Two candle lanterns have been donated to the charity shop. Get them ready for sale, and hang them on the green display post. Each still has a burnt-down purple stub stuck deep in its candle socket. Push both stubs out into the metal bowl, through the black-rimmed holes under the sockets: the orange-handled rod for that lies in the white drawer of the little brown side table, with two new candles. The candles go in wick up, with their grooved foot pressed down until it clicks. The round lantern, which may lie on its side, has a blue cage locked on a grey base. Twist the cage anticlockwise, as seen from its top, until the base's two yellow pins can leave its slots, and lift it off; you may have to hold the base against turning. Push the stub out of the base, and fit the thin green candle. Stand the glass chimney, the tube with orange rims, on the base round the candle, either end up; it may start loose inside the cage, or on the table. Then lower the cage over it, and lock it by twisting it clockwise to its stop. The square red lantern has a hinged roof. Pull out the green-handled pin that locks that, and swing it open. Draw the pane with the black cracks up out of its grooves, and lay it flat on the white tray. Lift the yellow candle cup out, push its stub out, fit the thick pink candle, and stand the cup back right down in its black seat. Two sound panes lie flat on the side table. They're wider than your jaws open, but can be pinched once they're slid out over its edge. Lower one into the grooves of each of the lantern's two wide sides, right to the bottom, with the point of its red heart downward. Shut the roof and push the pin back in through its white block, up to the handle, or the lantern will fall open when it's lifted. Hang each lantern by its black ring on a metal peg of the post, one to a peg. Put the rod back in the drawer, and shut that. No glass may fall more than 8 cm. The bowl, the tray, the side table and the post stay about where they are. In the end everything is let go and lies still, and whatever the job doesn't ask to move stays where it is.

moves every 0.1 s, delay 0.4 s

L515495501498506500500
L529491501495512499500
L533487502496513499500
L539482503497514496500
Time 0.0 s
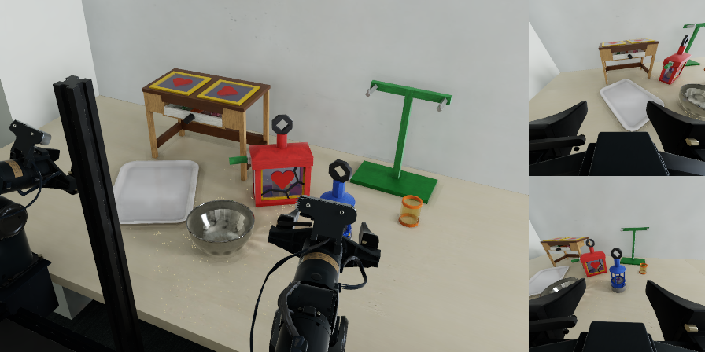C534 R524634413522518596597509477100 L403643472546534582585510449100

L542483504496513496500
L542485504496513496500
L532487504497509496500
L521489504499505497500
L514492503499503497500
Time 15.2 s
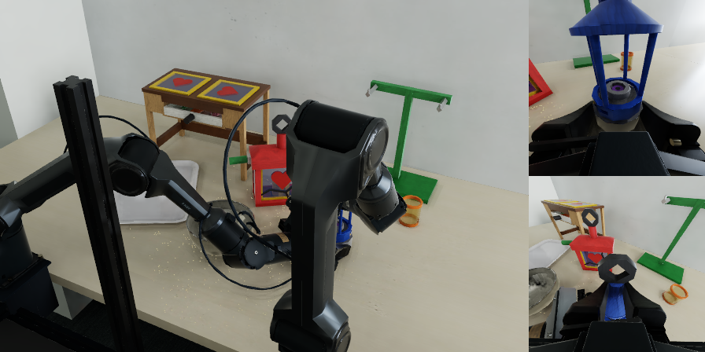C534 R534647459486543589599499516022 L536680456579531554556501417074

R498488500
R499488501
R499491501
R500494501
R500497500
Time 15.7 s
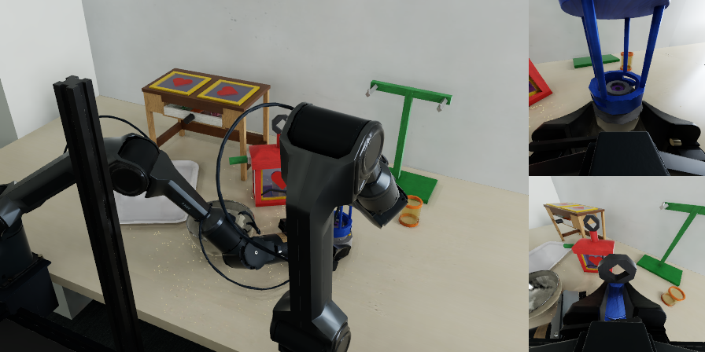C534 R533644458485542589599499517022 L536680456579531554556501417074

R500498501
R500497501
R500497501
R500498501
hold
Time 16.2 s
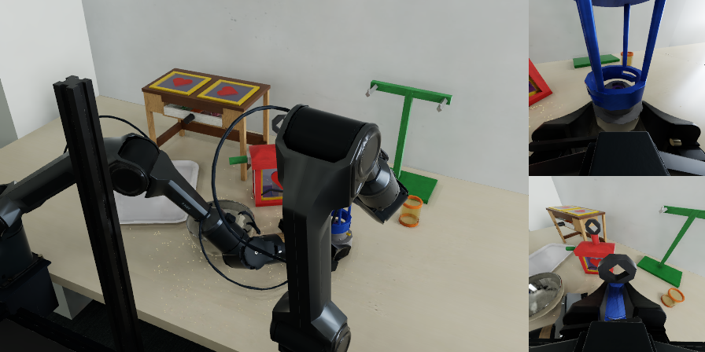C534 R533642459485542589599500517022 L536680456579531554556501417074

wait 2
L500499500500500500523
L500499500500500500523
L500500500500500500519
hold
L500499498
L500499498
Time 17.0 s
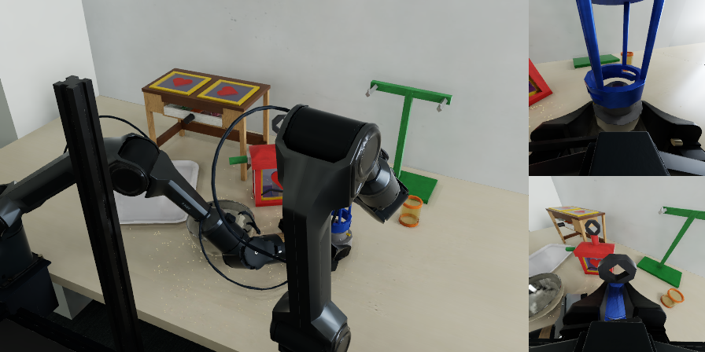C534 R533642459485542590599500517022 L536680456578531554556501417084

hold
R500491499501502500490 L489499489
R501483498501504500490 L477499481
R501478498501506500490 L469498474
R502474497500508500490 L478495476501502498500
R502471496500509500490 L488494484501502497500
R503475496499508500490 L497493492502502497500
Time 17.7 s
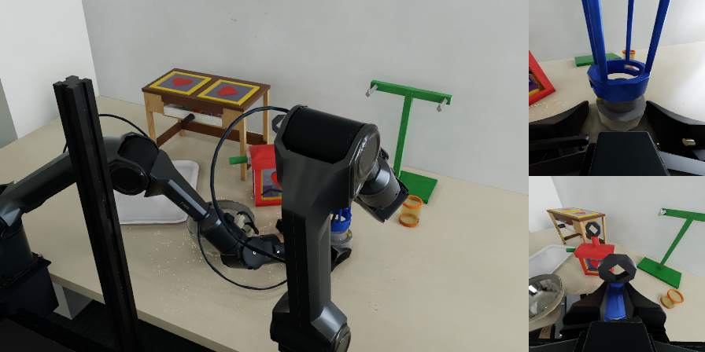C534 R533640459485541590599500516022 L533681456577532554557502418094

R504482497499507500490 L500492497502501497500
R505492498499506500490 L506483504506502494460
R506498499499505499490 L510475511510502492460
R520506499499509499490 L508463511512502491464
R534511499499513499490 L504455511512502491483
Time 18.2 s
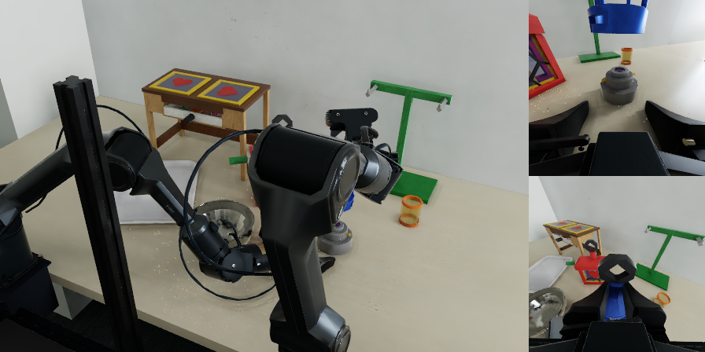C534 R534628458493538592600500507022 L525681450578531554557502418094

R539514498499515500490 L501455507511502492494
R544520497498516500490 L492456505509502495500
R545523495497517501490 L484458504506500497500
R547523495497517501490 L479459504505499498500
R535519495497513501490 L485469502504499498500
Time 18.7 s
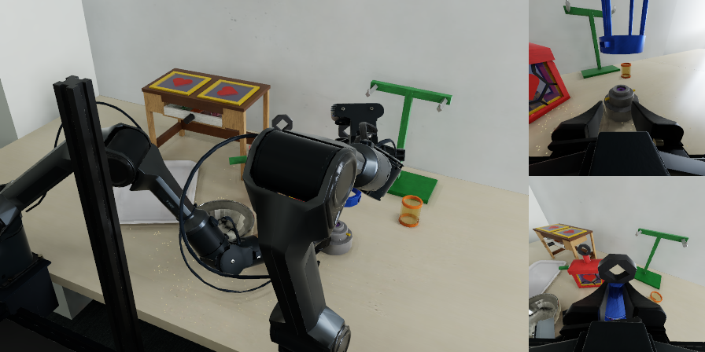C534 R539626458501536593600499499022 L527671453581518555555507417047

R535519494497513501490 L483475511501497499500
R538519494497514500490 L478480519498494501500
R544521494497516500490 L473479525496492502500
R534517495497512500490 L480484520497494502500
R534516494498512501490 L484485523497494502500
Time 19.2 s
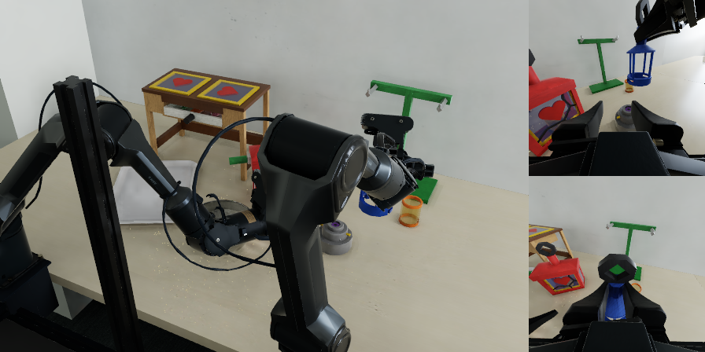C534 R555631457519536591598500480022 L522656454582512556555511417047

R537516494499513501490 L485485526496493502500
R543518494499516500490 L483482531495492502500
R532513496499512500490 L487486524496494501500
R532512495499512500490 L488488526495494502500
R535512495499512500490 L488489530495493502500
